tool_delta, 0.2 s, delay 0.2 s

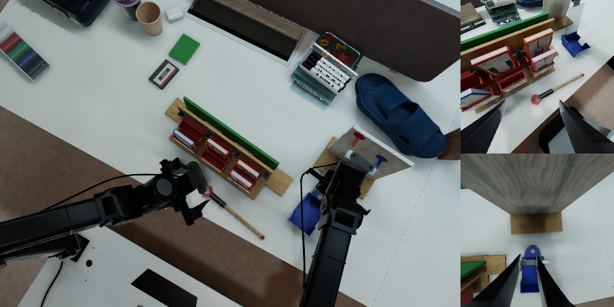R 279 993 120, 28 90 34, 78 0 -63, 24. L -81 984 116, 65 71 29, 41 0 -91, 84. Camera 1126, 0 98 20, 100 0 0

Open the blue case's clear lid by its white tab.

R497499494501499500516 L485477469508500492501
